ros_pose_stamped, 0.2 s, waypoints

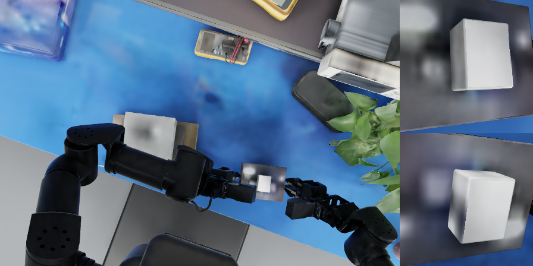R 290 -252 62, 15 55 -82, 93 20 31, 14. L 247 -88 60, 21 -46 -86, -97 -20 -13, 15. Camera 278 38 1279, 6 2 -100, 33 -94 0
right_pose: {position: {x: 0.2899, y: -0.2523, z: 0.0619}, orientation: {x: -0.567, y: -0.768, z: -0.278, w: 0.107}}
right_gripper: {position: 0.0141}
left_pose: {position: {x: 0.2475, y: -0.0877, z: 0.0599}, orientation: {x: 0.737, y: -0.623, z: 0.237, w: 0.113}}
left_gripper: {position: 0.0146}

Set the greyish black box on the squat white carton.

right_pose: {position: {x: 0.2859, y: -0.2369, z: 0.0841}, orientation: {x: -0.558, y: -0.769, z: -0.288, w: 0.116}}
left_pose: {position: {x: 0.2519, y: -0.0992, z: 0.0881}, orientation: {x: 0.733, y: -0.620, z: 0.252, w: 0.120}}
left_gripper: {position: 0.0138}
